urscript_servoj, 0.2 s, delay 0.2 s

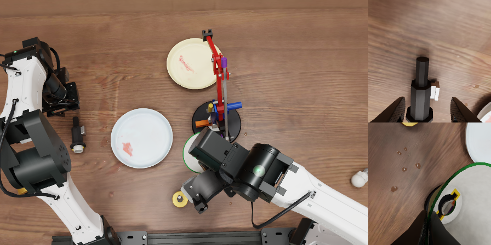R joints 55 77 69 -66 4 -74, 170 -23 193, 22 19 -96, 74 61 29, 4. L joints 18 122 97 -71 -1 3, 364 370 80, -10 -3 -99, 26 -97 0, 40. Camera 36 40 917, 32 1 -95, -2 -100 -1
servoj([0.9645, 1.3518, 1.1988, -1.1445, 0.0675, -1.2931]) # right
rq_move(245) # right
servoj([0.3071, 2.1294, 1.7003, -1.2439, -0.0129, 0.0469]) # left
rq_move(146) # left

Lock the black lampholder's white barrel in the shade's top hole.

rq_move(255) # right
servoj([0.3261, 2.1539, 1.6986, -1.2281, -0.0241, 0.1181]) # left
rq_move(143) # left
